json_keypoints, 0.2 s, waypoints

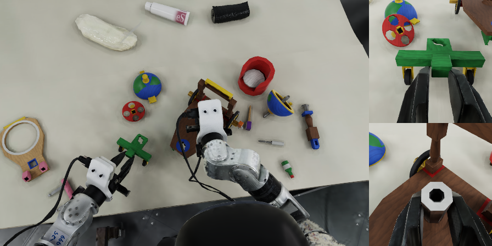R 357 -32 75, 86 0 -51, 1 -100 1, 20. L 275 163 57, 75 -57 -32, -60 -80 0, 18. Camera 94 49 686, 37 -5 -93, -13 -99 0
{"right": {"points": [253.8, -31.6, 137.1, 356.5, -11.6, 75.2, 356.9, -51.7, 75.7]}, "left": {"points": [184.2, 231.8, 95.7, 263.5, 148.2, 57.2, 286.1, 178.1, 57.1]}}

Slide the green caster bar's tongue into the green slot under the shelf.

{"right": {"points": [253.6, -31.7, 137.0, 356.5, -21.5, 75.3, 356.7, -41.5, 75.6]}, "left": {"points": [158.0, 216.9, 83.1, 239.6, 132.3, 57.1, 252.8, 147.3, 57.1]}}
